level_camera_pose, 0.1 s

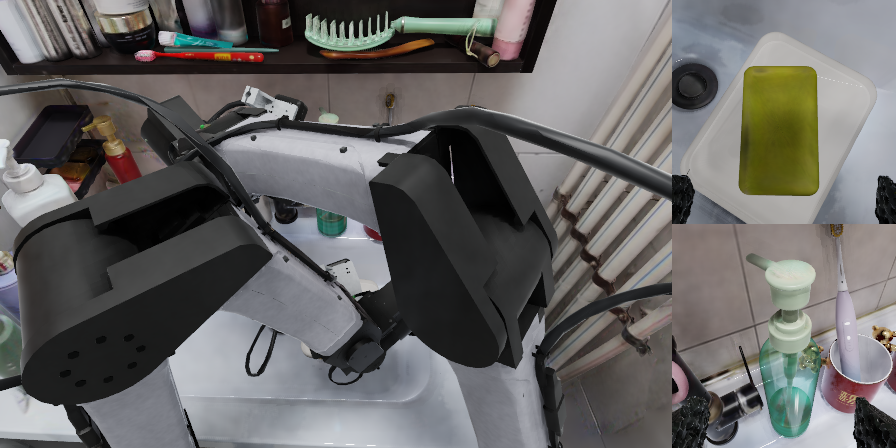R -68 336 471, 41 38 83, 88 6 -47, 72. L -2 562 339, -11 73 67, 95 -11 29, 90. Camera 568, -2 71 70, 100 3 0
R483584368541538583588506453072 L500641335489573567595489529090

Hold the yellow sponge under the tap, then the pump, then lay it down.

R486586370547534582586503450072 L500641335489573567595489529089
